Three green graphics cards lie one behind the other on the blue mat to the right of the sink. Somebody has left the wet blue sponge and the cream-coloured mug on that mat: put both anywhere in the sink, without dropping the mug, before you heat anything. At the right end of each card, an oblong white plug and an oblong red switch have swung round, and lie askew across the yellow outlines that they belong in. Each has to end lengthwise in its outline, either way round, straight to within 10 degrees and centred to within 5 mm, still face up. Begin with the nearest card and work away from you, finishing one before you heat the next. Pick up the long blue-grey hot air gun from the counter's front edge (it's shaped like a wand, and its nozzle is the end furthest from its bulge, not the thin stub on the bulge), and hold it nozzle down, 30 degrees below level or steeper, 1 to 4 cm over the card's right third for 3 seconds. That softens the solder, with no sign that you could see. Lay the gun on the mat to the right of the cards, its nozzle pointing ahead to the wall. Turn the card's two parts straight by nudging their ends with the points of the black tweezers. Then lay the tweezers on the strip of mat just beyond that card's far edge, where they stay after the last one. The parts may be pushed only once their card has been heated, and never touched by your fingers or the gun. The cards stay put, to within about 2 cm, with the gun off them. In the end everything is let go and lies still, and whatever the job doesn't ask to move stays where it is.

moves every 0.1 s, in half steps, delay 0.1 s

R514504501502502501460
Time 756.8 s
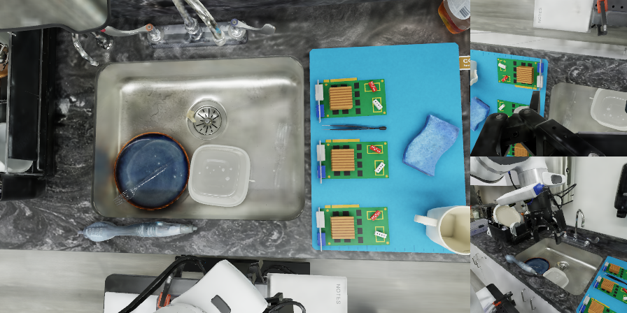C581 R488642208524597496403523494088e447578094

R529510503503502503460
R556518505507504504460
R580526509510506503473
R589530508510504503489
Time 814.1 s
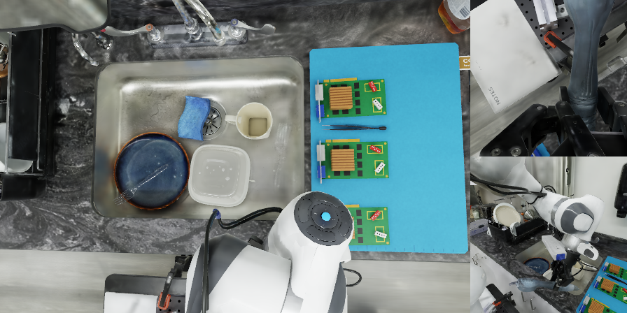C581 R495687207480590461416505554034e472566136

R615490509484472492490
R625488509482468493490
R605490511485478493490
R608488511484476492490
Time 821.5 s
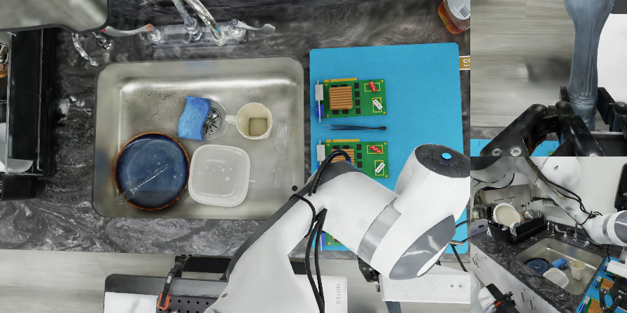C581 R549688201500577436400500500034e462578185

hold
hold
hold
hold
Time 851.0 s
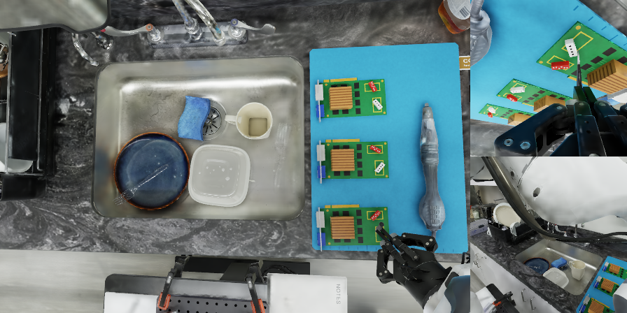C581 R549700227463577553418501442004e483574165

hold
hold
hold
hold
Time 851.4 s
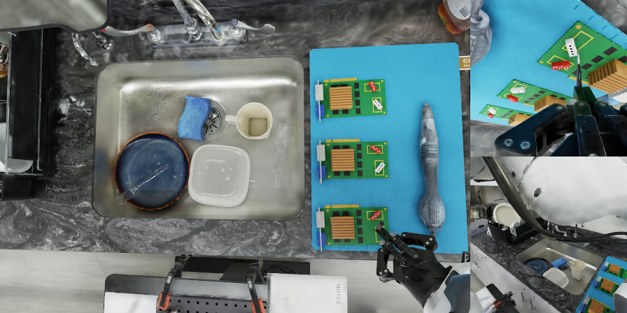C581 R549700227463577553418500443004e484574165

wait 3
R495496493
R492492488
R484488482
R478484477
R472478474
R468472473
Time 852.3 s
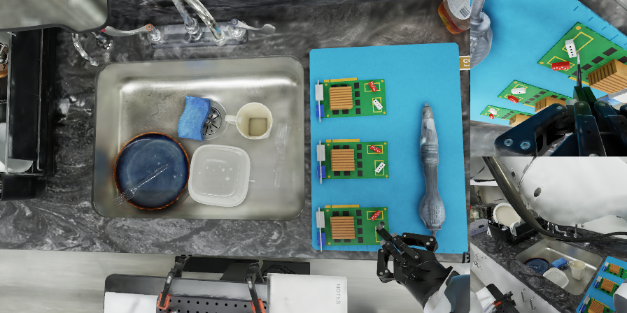C581 R549700227464577553418500443004e483574165

R469470477
R474468481
R484474492
R491482498
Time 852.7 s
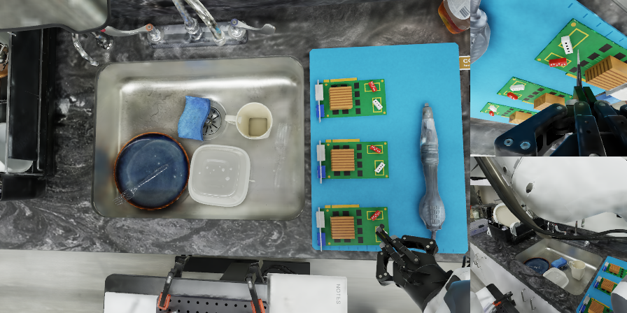C581 R549698226464576554417500444004e482573164

R501488506
R510492513
R519494521
R525500526
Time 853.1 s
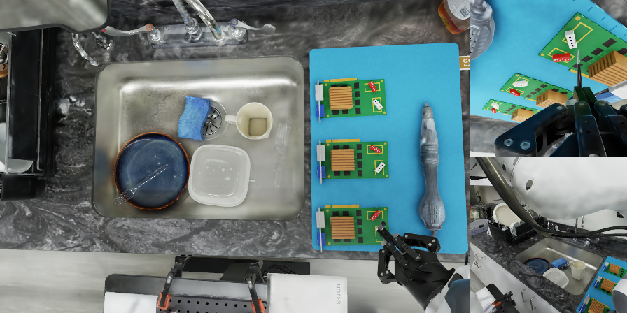C581 R550696228465577554417501444004e482573164

R525508523
R525512520
R521514512499496504496
R516512506501496506496
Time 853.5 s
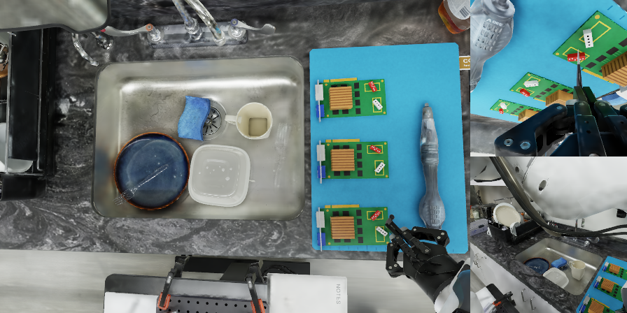C581 R553697230465578553417501444004e484575166

R510510498501498506496
R508508491
R501506486
R497504482503498505496
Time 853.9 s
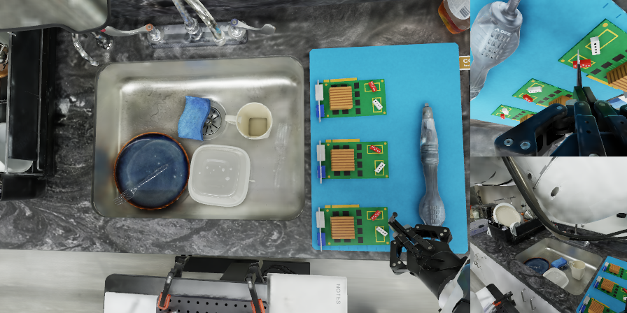C581 R555699231465578552418500443004e486577168

R494502485505498504496
R494502485505498504496
R493504486505496504496
R492504488505496504496
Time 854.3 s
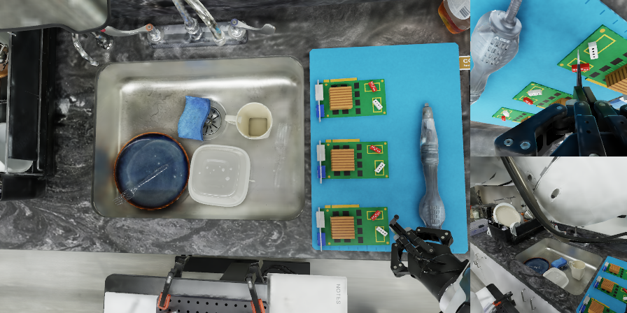C581 R556699230465578552417500444004e486577168

R490502490505496504496
R492502491506496502496
R492500491506496502496
R492500491506496502496
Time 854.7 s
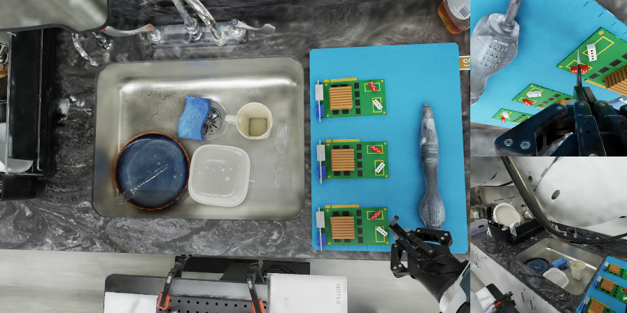C581 R556700229465578552417499444004e486577168

R494500492504496501496
R495500496
R496500499
R495500503
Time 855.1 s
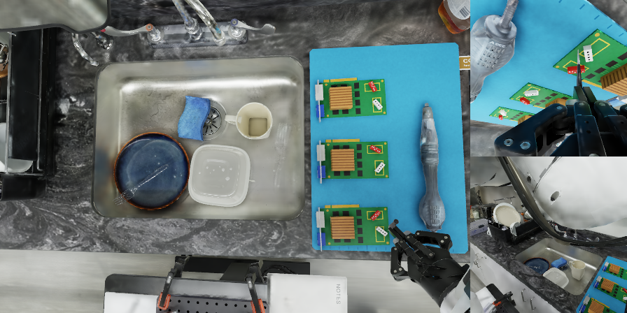C581 R555700228463577553418500443004e487577168

R495500503
R496500502
hold
hold
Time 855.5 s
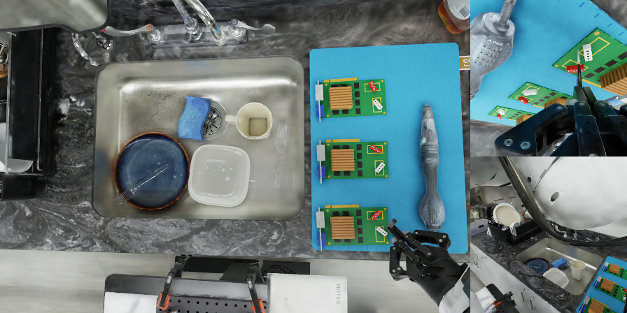C581 R555700228463577553418500443004e487577168

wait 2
R498498493
R496498486
R492498481
R491496480
R491496480
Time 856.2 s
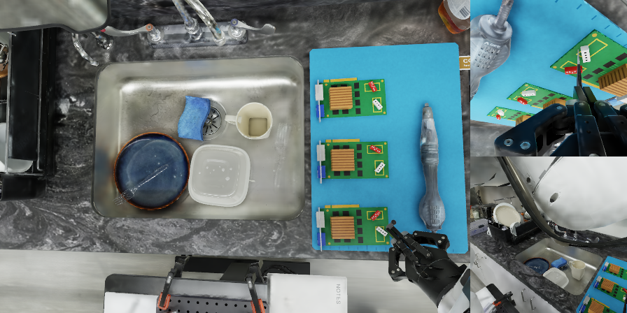C581 R554700228463576553418500443004e487577168

R489498478
R489500478
R490500481
R491500485
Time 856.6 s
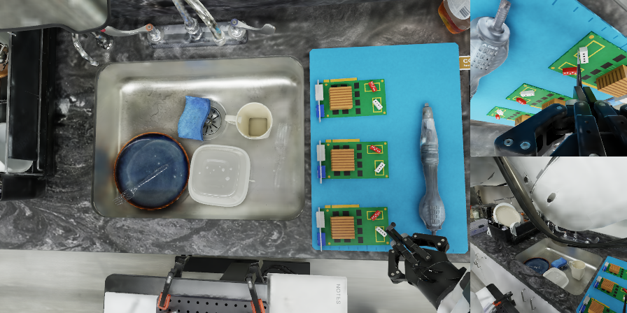C581 R554700227463576553418500443004e487577167

R489498488
R488498490
R488498490
R489498491
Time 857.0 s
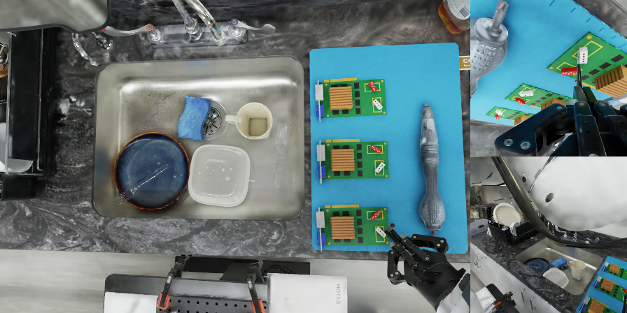C581 R554700226463576553418500443004e487576167

R491498492
R492498494
R492498494
R494498495
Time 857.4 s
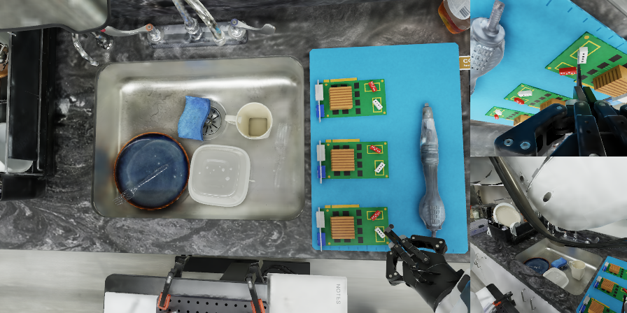C581 R553700226463576553418500443004e486576166

R495498496
R497498497
hold
hold
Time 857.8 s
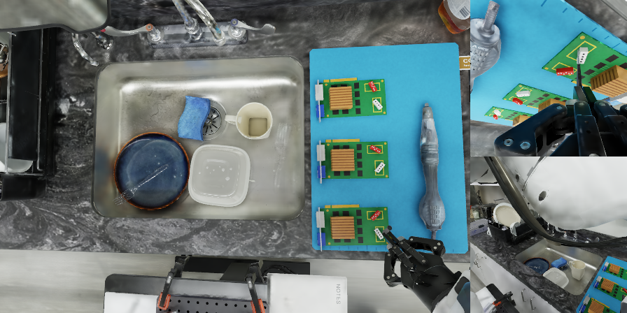C581 R552700225463576553418500443004e486576166

hold
hold
R503498500
R504498501
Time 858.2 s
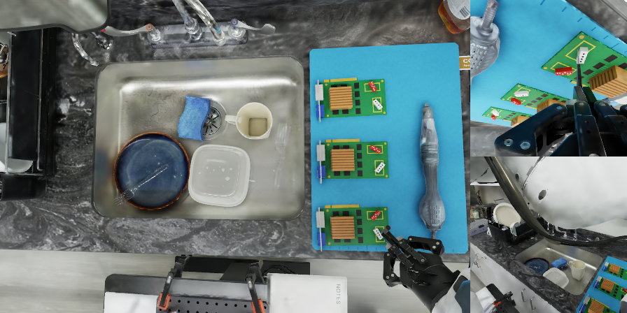C581 R552700225463577553418500443004e485575166

R504498501
R501498498
R497496497
R497496497
R496496499
R494498498
R493498499
R493500496
R493500496
R495500496
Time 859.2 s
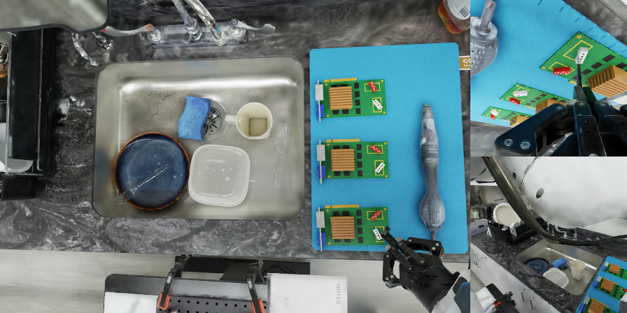C581 R552700224463577552418500442004e485575165

hold
hold
hold
hold
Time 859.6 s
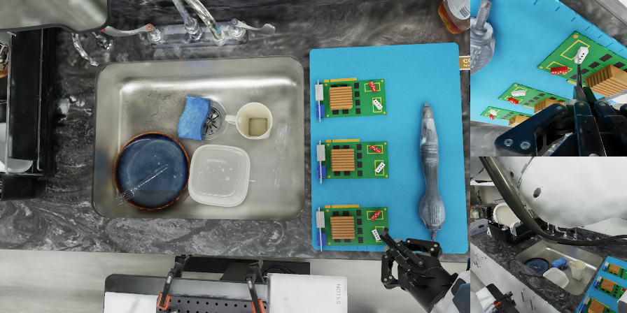C581 R551700224463577553418500443004e484575165

R502500501
R502498501
R502492501
R500488503
R498482506
R495480506
R490478510
R484480510
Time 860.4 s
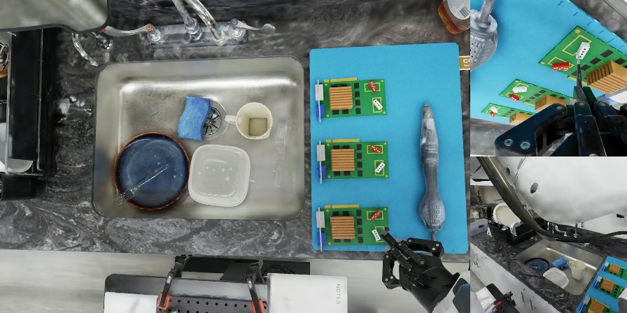C581 R551698225463577553418501442004e483574164

R480482512
R477486512
R475492511
R474498510
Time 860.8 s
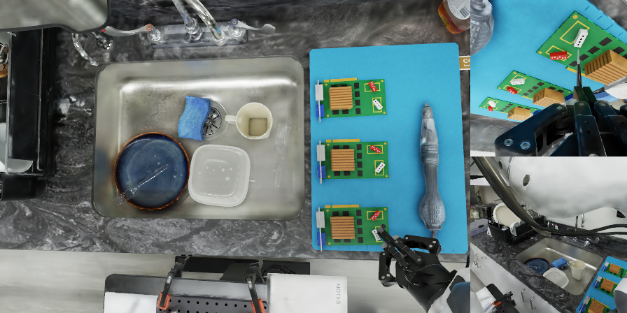C581 R548695226463577553419501442004e481573163

R474502507
R475506505
R479508503
R483508502
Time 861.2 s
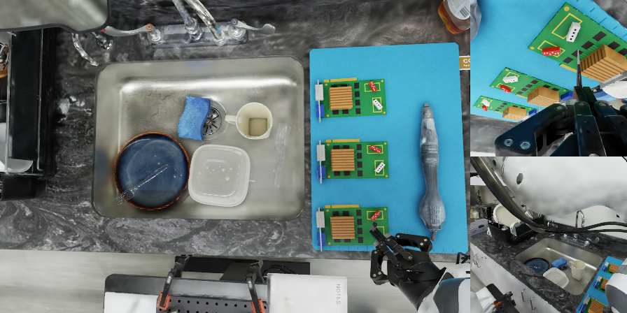C581 R545696227463577552419500442004e480572162

R489510501
R494510501
R500510503
R505510504
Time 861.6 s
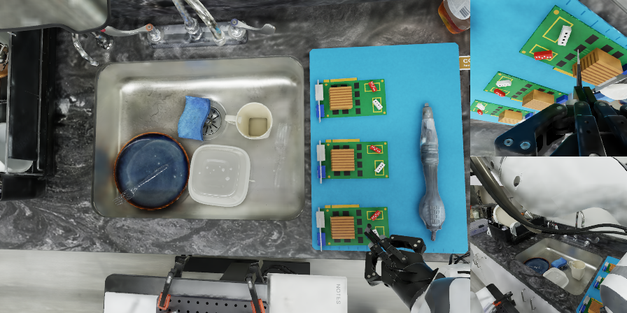C581 R543698226463577551418499442004e479571162

R508510506
R512510507
R516508508
R519508508
R519508508
R519508508
R518508510
R518508510
R518508510
R515508510
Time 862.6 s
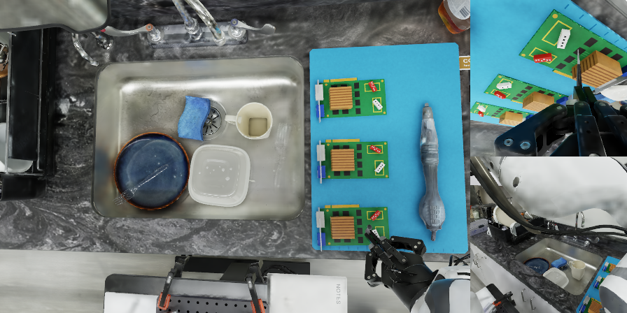C581 R544698225464577552418499443004e479572162

R511510509
R504508508
R501504506
R497500503
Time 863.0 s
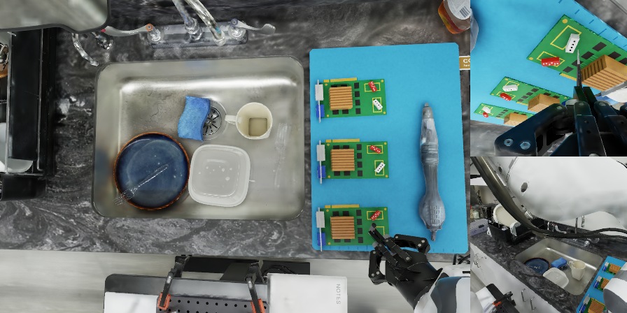C581 R546700226464577552418500443004e481573163

R497494500
R496492499
R497494497
R497494497
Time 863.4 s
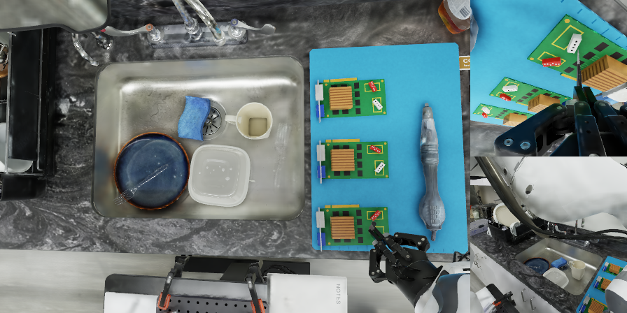C581 R546700227463577552418500443004e482573164

R497494497
R497496497
R497496497
R497496497
R501500498
R506506499
R510508503
R513510506
R518510510
R522508511
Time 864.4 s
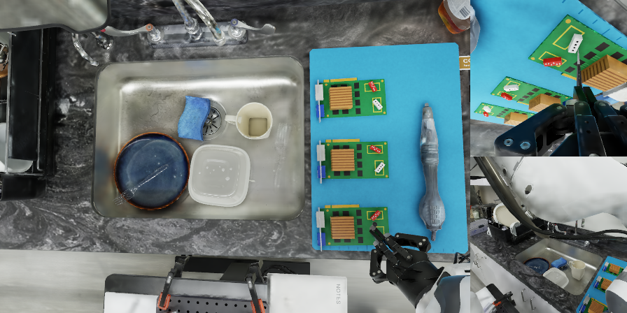C581 R546699227463577553418500443004e482573164

R521510509
R515514507
R512516505
R506514502
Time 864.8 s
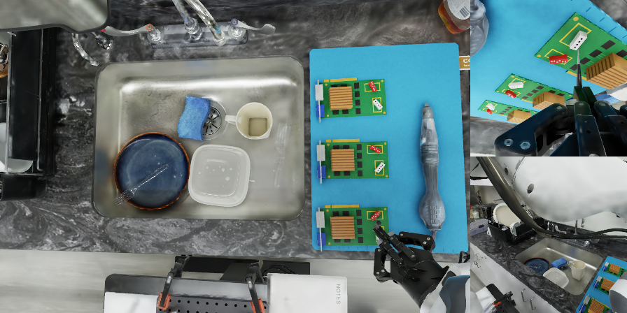C581 R548699227464576553418501443004e482573164

R504510501
R504510501
R504510501
R504510501
R504510501
R504510501
R504510501
R504510501
R503506503
hold
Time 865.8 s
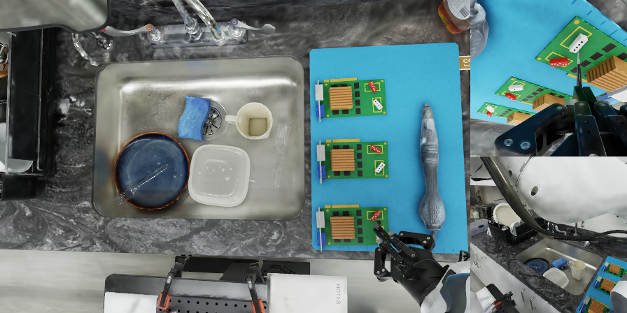C581 R548700227463577553418500443004e483574165

hold
hold
hold
hold
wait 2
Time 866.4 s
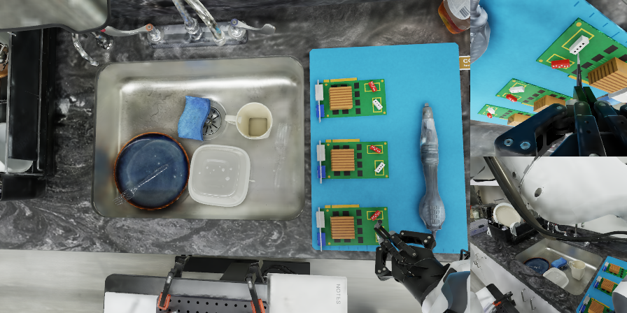C581 R548700228463577553418500443004e483574165

hold
R496496502
R495496503
R492492504
R489488504
R486480507
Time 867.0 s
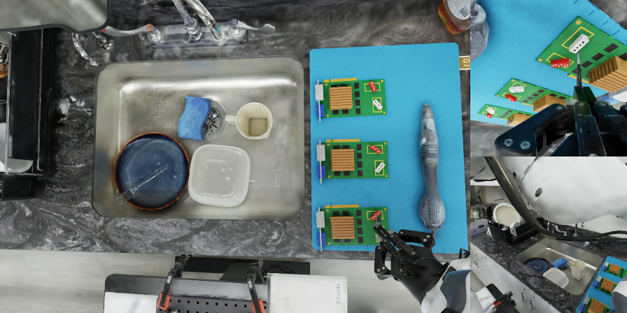C581 R548700228463577552418499443004e483574165

R485474509
R487468513
R490466512
R494468516
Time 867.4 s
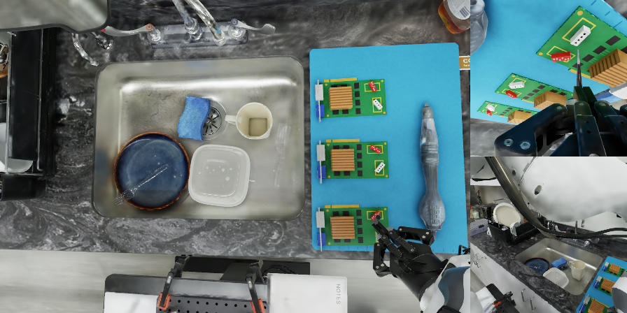C581 R547699230463576553418499443004e483574165

R499474517
R499484523
R500494528
R495504532
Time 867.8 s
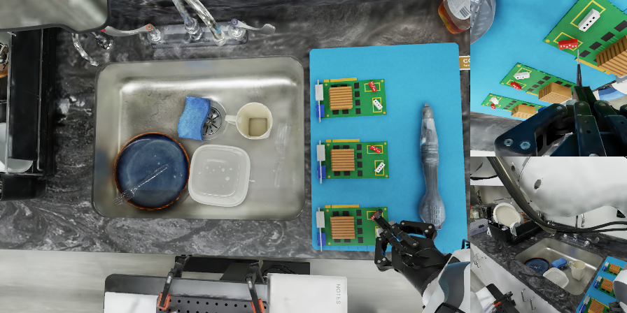C581 R547696234463576553418500443004e482574165

R493514533
R497518526
R504524524
R509526520
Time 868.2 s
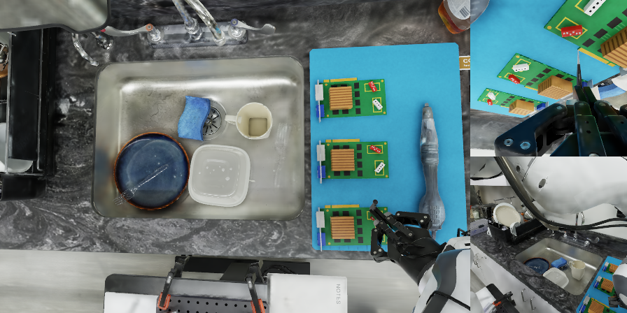C581 R545695238462576553419499442004e481574166

R512526520
R512524517
R511520515
R511518512
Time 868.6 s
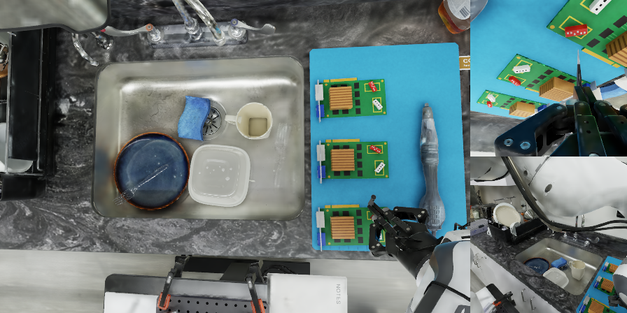C581 R545697240461576552419499442004e482575168

R511514509
R512512507
R512512505
R513514503
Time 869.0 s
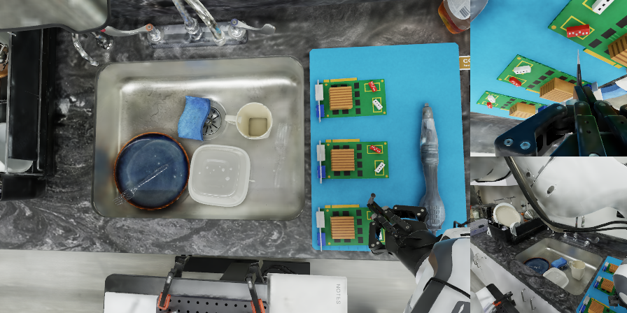C581 R545698240461576552418499442004e483575168

R511514499
R514512496
R516510493
R515506494
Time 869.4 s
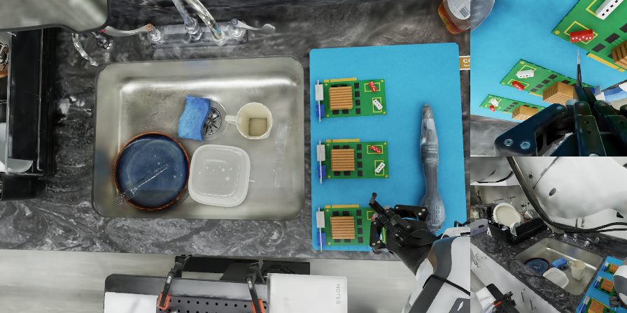C581 R546699240463577552418499443004e483576169

R514504493
R511502493
R509502492
R509502492
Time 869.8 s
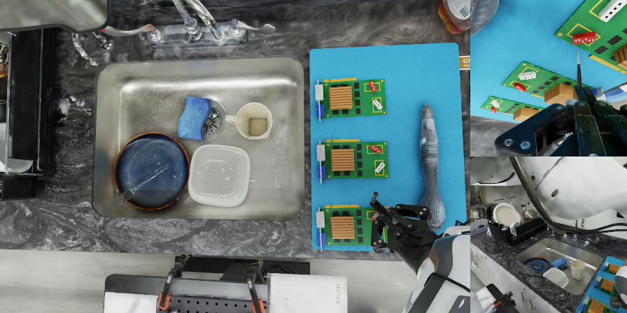C581 R547699240463577552418499443004e483576170

R508502494
R505502494
hold
hold
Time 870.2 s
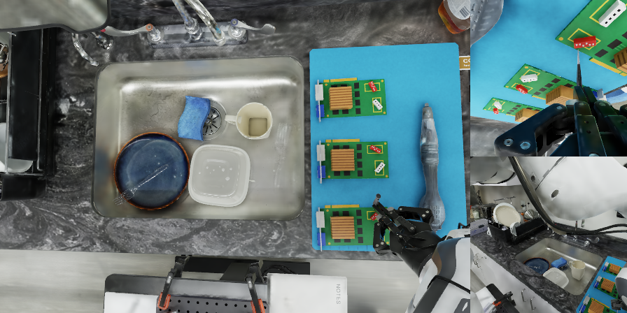C581 R548700239463577552418499443004e484576169

hold
hold
hold
hold
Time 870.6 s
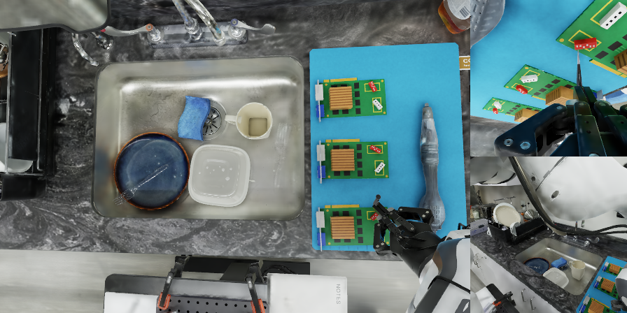C581 R548700239464577553418500443004e484576170

R503500497
R508500494
R508500494
R508500494
R507500495
R504500495
hold
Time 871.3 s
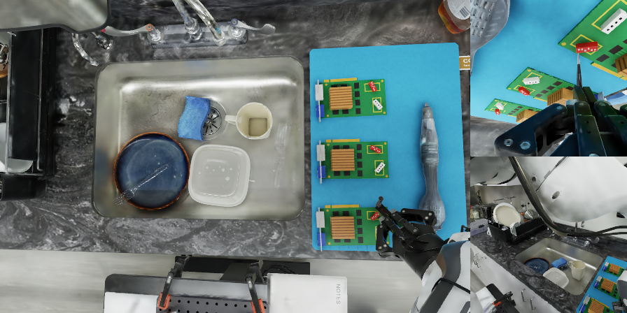C581 R549700238464577553418500443004e484576169

R501498496
R501496496
R501496496
R500498497
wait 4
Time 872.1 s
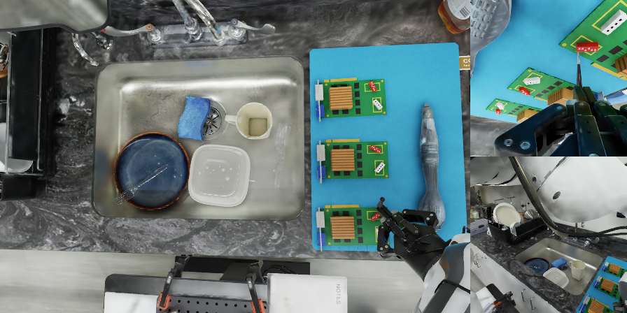C581 R550700238464577553418500443004e485577170

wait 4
R495496496
R493494496
R487490494
R482486493
R479480491
R476474488
R474466481
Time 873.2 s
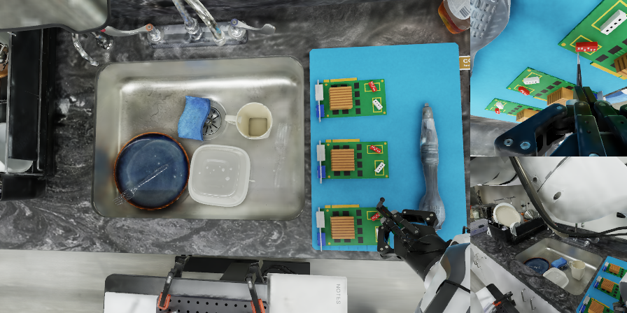C581 R550700238463576553418500443004e485577169

R472460477
R473460473
R471464469
R473472467
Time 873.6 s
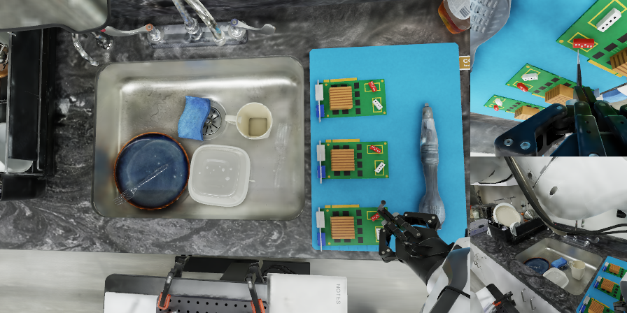C581 R550697237463577553419501442004e484576168

R474478468
R479486472
R482492475
R485498477
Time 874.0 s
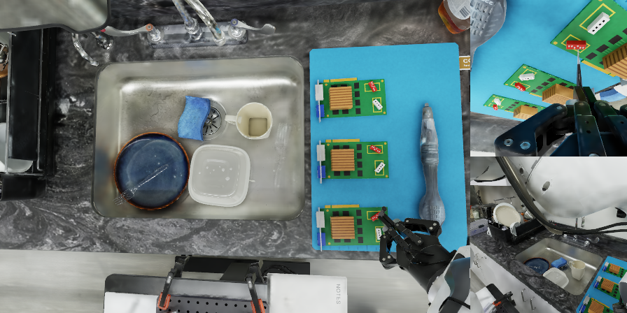C581 R550696234463577553418500442004e483575167

R487502479
R488508480
R490512481
R489510485
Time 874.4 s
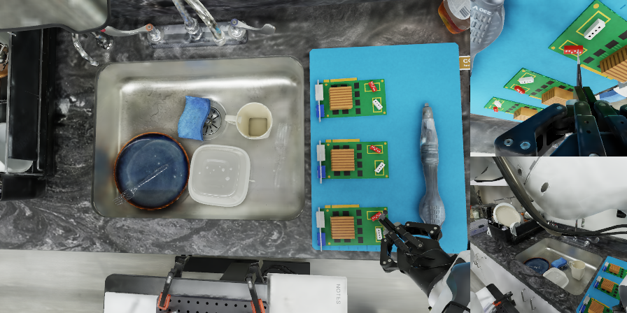C581 R550697232463577553418500443004e483575166

R488512490
R487514494
R489512501
R491510505
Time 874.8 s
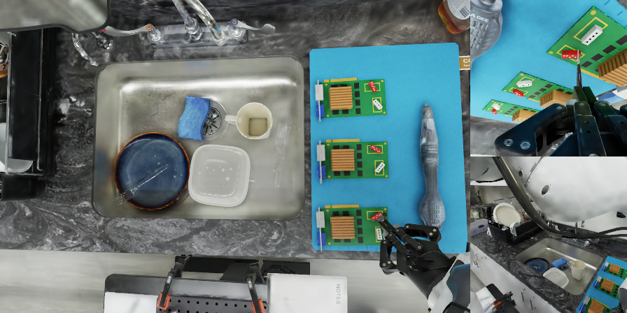C581 R550698231463577552418500442004e484575166

R492508506
R492504509
R492502509
R492502509
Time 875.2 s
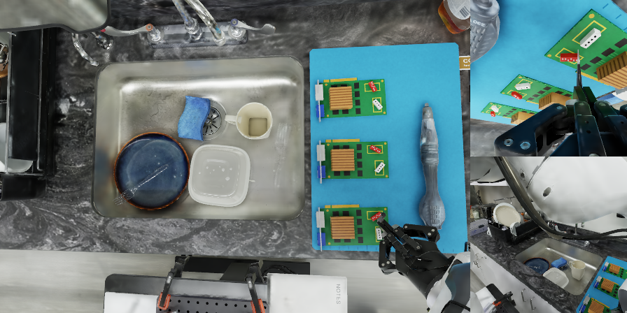C581 R550699231463577552418499442004e484575167

R494502508
R494502508
R494502508
R496502505
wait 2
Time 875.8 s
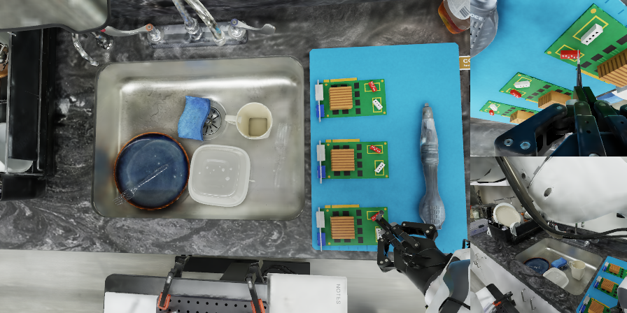C581 R549699232462577552419499442004e484575167

hold
hold
hold
hold
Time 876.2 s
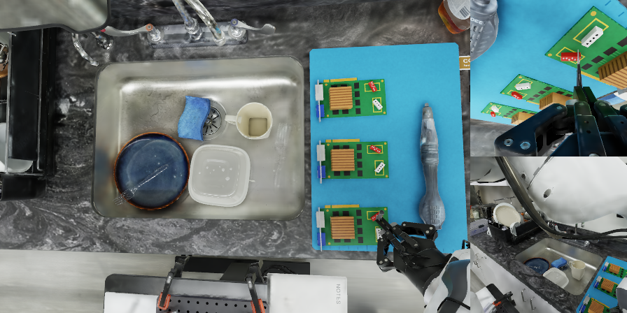C581 R549700232463577552418500443004e484575167

R499496502
R499496502
R499496502
R499494502
R497494503
R497494503
R497494503
R494494508
R491494511
R488494511
R488494511
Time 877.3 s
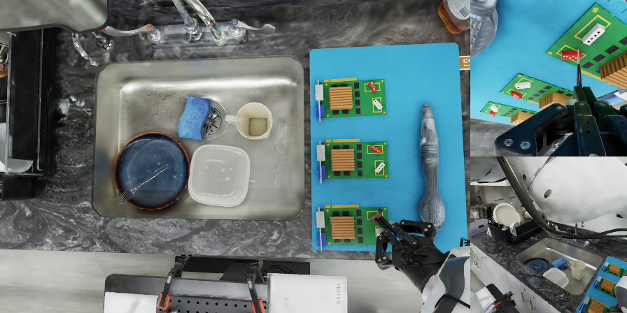C581 R549700233463577552418500442004e484575167

R488492511
R491494508
R493494505
R493494502
